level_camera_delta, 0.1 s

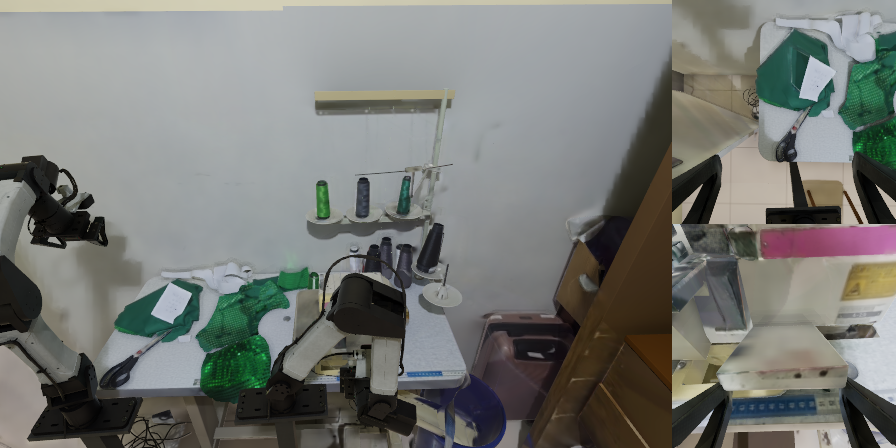R 67 827 626, -2 39 92, 100 0 2, 78. L -634 490 736, -2 90 44, 100 -1 7, 98. Camera 886, 0 51 86, 100 1 0

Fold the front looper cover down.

R497506498496499501496 L500500500
